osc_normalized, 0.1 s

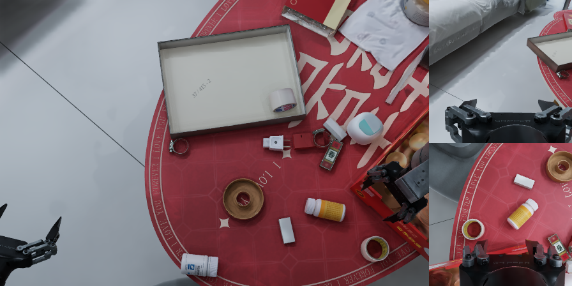R 298 -299 106, -14 21 -97, 85 53 0, 65. L 299 330 129, 77 -22 -59, -25 -97 3, 104. Camera 163 4 1101, 25 -1 -97, -2 -100 0

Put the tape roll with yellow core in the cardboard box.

[-0.074, -0.047, -0.024, -0.003, 0.000, 0.023, -0.27, 0.000, 0.000, 0.000, 0.000, 0.000, 0.000, -1.00]
